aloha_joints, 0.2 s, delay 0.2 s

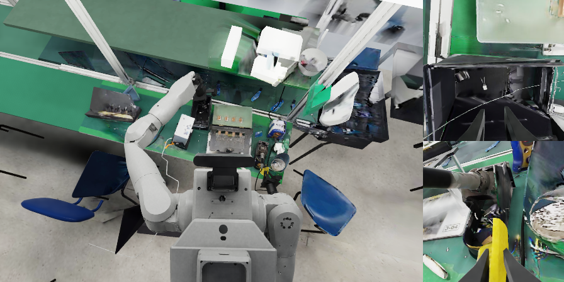R joints 57 -3 -14 118 -26 1 20, 235 -301 63, 93 13 -36, 1 -95 -32, 13. L joints 60 30 -71 -68 -6 30 82, 663 94 172, -15 -22 -96, -99 8 14, 19. Camera 8 28 1436, 30 1 -95, 1 -100 -1
[1.051, 0.529, -1.237, -1.190, -0.102, 0.523, 1.437, 0.21, 0.989, -0.045, -0.237, 2.054, -0.455, 0.020, 0.346, 0.15]

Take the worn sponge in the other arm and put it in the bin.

[0.960, 0.593, -1.123, -1.327, 0.027, 0.627, 1.375, 0.39, 1.028, -0.114, -0.313, 2.102, -0.518, -0.011, 0.451, 0.11]
